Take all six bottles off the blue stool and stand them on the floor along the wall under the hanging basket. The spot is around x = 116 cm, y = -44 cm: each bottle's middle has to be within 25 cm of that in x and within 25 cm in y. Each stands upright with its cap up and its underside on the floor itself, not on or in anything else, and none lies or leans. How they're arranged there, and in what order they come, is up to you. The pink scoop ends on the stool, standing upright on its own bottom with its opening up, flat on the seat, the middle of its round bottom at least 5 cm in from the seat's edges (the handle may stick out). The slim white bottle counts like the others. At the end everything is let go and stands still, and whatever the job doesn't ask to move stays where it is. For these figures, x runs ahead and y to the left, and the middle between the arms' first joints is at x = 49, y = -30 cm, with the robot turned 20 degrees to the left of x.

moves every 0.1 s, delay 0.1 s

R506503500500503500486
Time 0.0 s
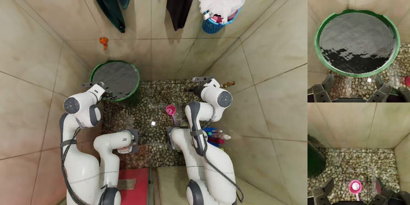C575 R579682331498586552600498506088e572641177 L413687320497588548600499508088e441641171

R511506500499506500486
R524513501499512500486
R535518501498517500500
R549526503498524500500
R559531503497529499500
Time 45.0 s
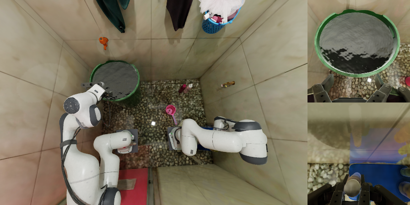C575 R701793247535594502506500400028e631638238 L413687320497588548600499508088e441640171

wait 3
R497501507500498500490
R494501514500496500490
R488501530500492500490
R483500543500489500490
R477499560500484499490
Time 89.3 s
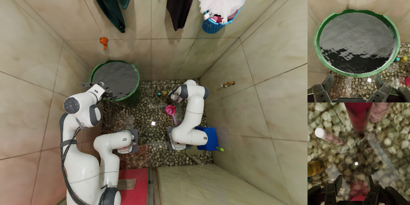C575 R598841363506599510585500448058e583675318 L413687320497588548600499508088e441640171

R575464441497506502500
R575464442498506501500
R574465442498505502500
R572466440498506502500
R571467439498506502500
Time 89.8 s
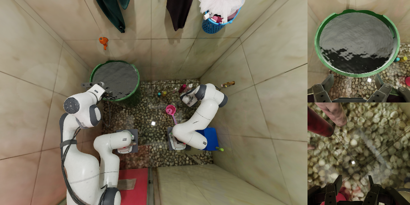C575 R630833344506600507580500440058e607665307 L413687320497588548600499508088e441640171

R567467436498507502500
R564467433498508502500
R560467429499509501500
R557467425499510500500
R551468421500511499500
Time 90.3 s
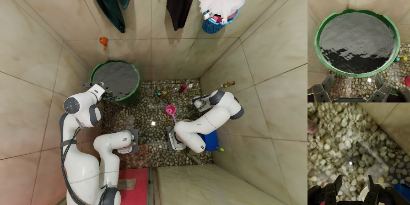C575 R659824323506600507572500431058e625658290 L413687320497588548600499508088e441640171

R546468419501512499500
R540469416502513498500
R535469416503514497500
R529469414503515496500
R524470414504515495500
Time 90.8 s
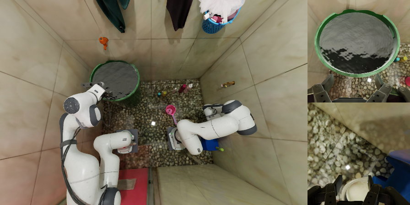C575 R681817293511599507558500419058e635652268 L413687320497588548600499508088e441640171

R518471413504516494500
R513471413504516493500
R508473411504517492500
R504473411503517491500
R501474411503517491500
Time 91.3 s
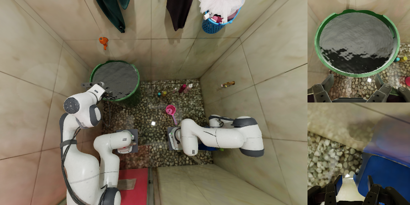C575 R692810259522597509538500408058e639648241 L413687320497588548600499508088e441640171

R500474412502517491500
R500475412502517491500
R501475413502518491500
R502477415501518491500
R504479418501518491500
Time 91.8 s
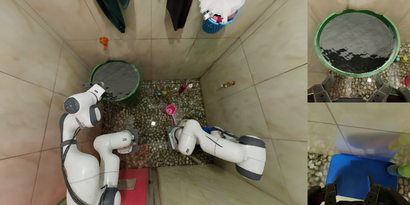C575 R696803224536593505516499401058e634647216 L413687320497588548600499508088e441640171

R507487429501516492500
R511494440501514493500
R514502458501510495500
R515510473501507497500
R512512489502504498500
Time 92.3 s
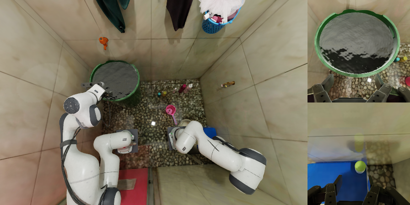C575 R698799198544590498500498400058e627647202 L413687320497588548600499508088e441640171

R508511498502502499500
R504508501
R501505501
R500503500
R500502500
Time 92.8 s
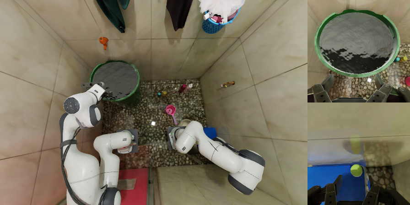C575 R701801196545589499499499400058e628650200 L413687320497588548600499508088e441640171

R500502500
R500502500
hold
hold
hold
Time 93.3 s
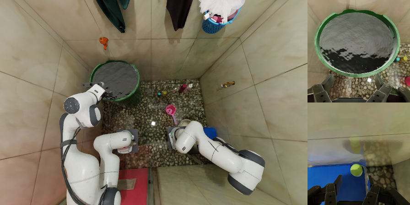C575 R700802196545589499497500400058e628651199 L413687320497588548600499508088e441640171

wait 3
R505508499
R509515499
R515527499
R519537499
R519537500
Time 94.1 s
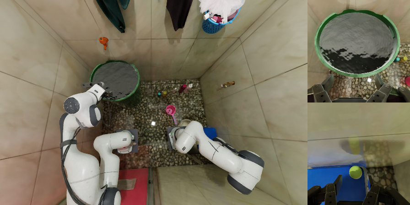C575 R703805196545589499497501400058e630654198 L413687320497588548600499508088e441640171

R517534500
R511523499
R507513497
R503505496497500501500
R500501496497500501500
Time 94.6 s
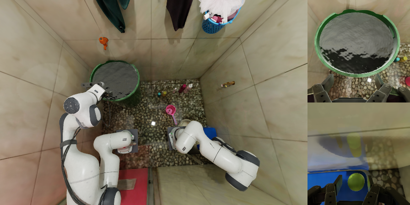C575 R707815197546589501496503400058e634664196 L413687320497588548600499508088e441640171

R499500496497499501500
R498500497497500501500
R498500497497500501460
R499499498498500501460
R499499499499500501460
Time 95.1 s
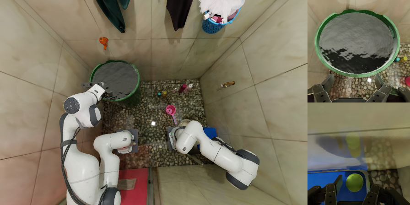C575 R708815196546589499497500400050e635664198 L413687320497588548600499508088e441640171

R500498499500501501460
R499498498500501501468
R499498498500501501468
R498491499500500501468
R499484500
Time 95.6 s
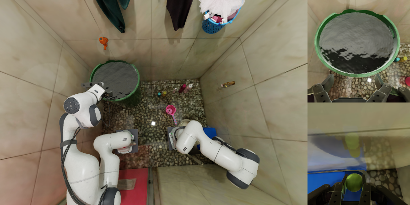C575 R708815196546589498496500400032e636664199 L413687320497588548600499508088e441640171

R498472501
R496463502
R494462504
R492465506
R491475508
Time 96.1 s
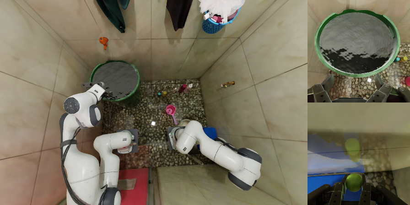C575 R710807194546589497496498400032e634658200 L413687320497588548600499508088e441640171

R491485509
R491493509
R492497508
R494498508
R496497506
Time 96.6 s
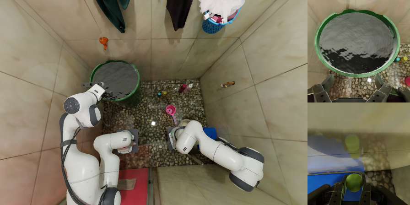C575 R708803195545589497497498400032e631653202 L413687320497588548600499508088e441640171

R498496503
R498496500
R499497499
hold
hold
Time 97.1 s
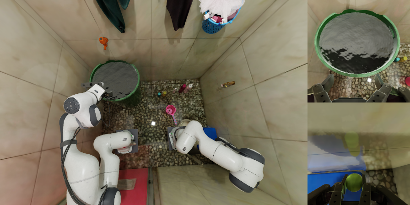C575 R707802196545589498496500400032e630652201 L413687320497588548600499508088e441640171

hold
hold
hold
hold
hold
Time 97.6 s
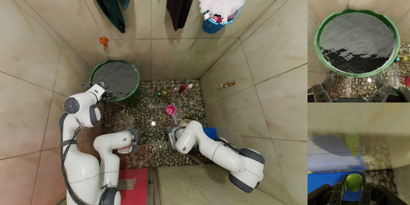C575 R707802196545589498497500400032e630652201 L413687320497588548600499508088e441640171

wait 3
R498501506500498500490
R496501512500495500490
R490500526500490500490
R485499538500485499490
R479497553500479499490
R475494562499475499490
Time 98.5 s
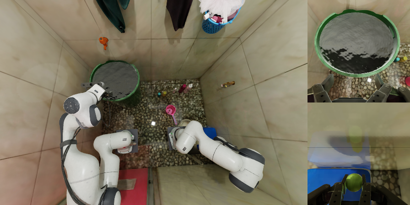C575 R705803204544590504507501400032e630652201 L413687320497588548600499508088e441640171

R472491568499471498490
R470489571498469498490
R469488572498469498490
R469489572498469498490
R470489573498468498490
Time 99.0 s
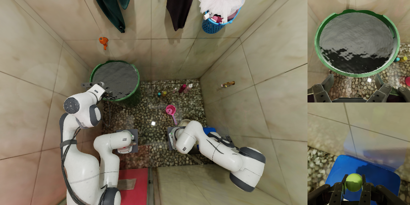C575 R694803231540589521541503409032e630650204 L413687320497588548600499508088e441640171

R472489573498468498490
R472490573497468498490
R472491572497468498490
R471492572497468498490e506490528
R471491572497467498490
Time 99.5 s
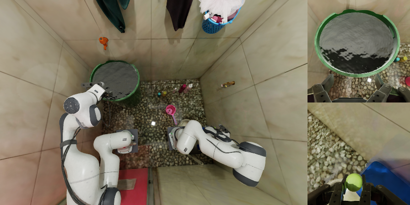C575 R682801259530589535573503432032e633648211 L413687320497588548600499508088e441640171

R471491571497467498490
R472492570498468498490
R471494570498468498490
R471495571498469497490
R469499571498470497490
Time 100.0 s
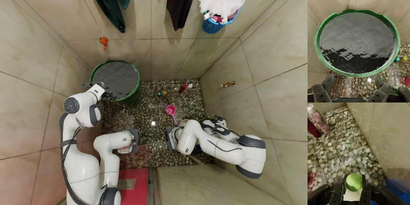C575 R670799288513589544594503466032e636647220 L413687320497588548600499508088e441640171

R469502572498470497490
R467507573499471497490
R466511574499473497490
R462517574500475497490
R458523575501476498490
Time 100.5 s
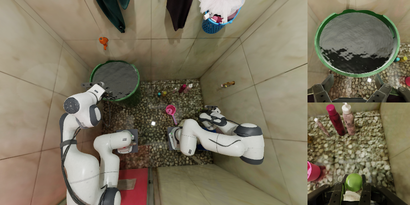C575 R654799313498590545600502500032e639648237 L413687320497588548600499508088e441640171

R454531574501479498490
R453537571501481499490
R450543568501484498490
R449546568502486498490
R446549565502488498490
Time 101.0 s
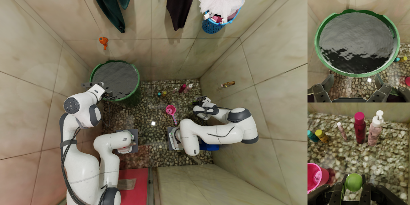C575 R632806338486590542596502526032e639654261 L413687320497588548600499508088e441640171

R444552563502490498490
R442555559502492498490
R441558556502494497490
R440560554502495497490
R439562553502496497490
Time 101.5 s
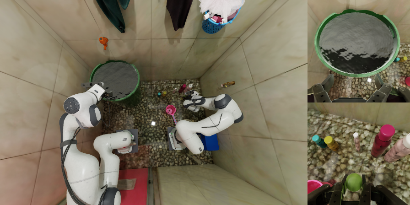C575 R607820359480589540592503538032e631668289 L413687320497588548600499508088e441640171

R439562553502497497490
R440562552502498497490
R446562548502499497490
R452562544502500497490
R467566534502501497490
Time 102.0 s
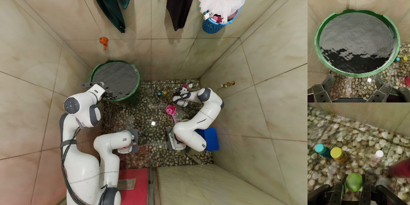C575 R581838376478589539590503544032e615686309 L413687320497588548600499508088e441640171

R480572525501502497490
R494570515501502498490
R503567508501502498490
R507555504501502498490
R506543503
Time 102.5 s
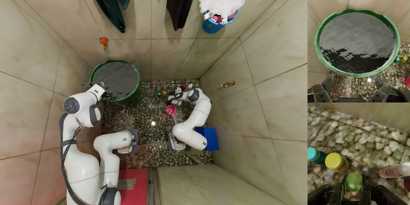C575 R573856383479589540590502544032e605705314 L413687320497588548600499508088e441640171

R503533502
R501527502501498498490
R500521501501498498490
R499517500501498498490
R498514499501498498490
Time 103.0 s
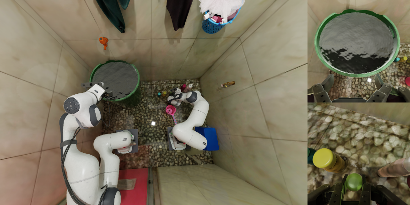C575 R574864384480589540591502542032e604713312 L413687320497588548600499508088e441640171

R497513498501498498490
R497512498501498498490
R497512498501498498490
R497511498
R499509499
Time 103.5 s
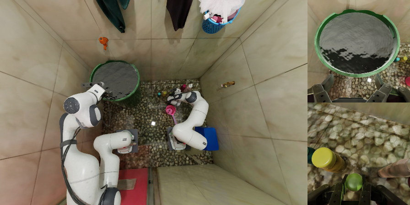C575 R574866384480589540590501543032e603715312 L413687320497588548600499508088e441640171

R501505500
R503501501
R504498501
R503498500
R502498499
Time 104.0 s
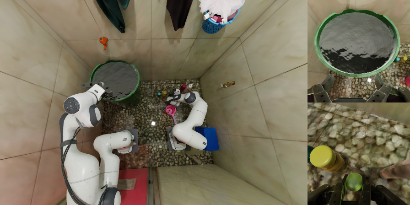C575 R573868384480589541590500543032e602717312 L413687320497588548600499508088e441640171

R501498499
R500498498
R500498498
R500498498
R500498498
R500498498
R500498498499499500522
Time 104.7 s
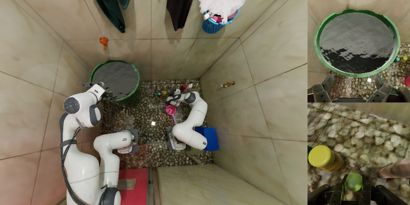C575 R574868384481589541590500543032e602717312 L413687320497588548600499508088e441640171

R499498498499499500522
R499498498499499500522
R499498498499499500517
R500491498
R500484498
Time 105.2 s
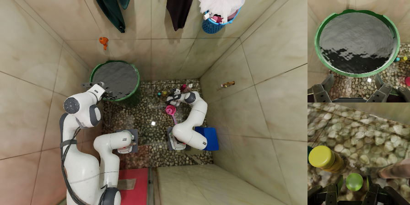C575 R574868384481589541590499543054e602716312 L413687320497588548600499508088e441640171

R500467498
R500453497
R500444490498501500500
R501441481496501499500
R502448464493501498500
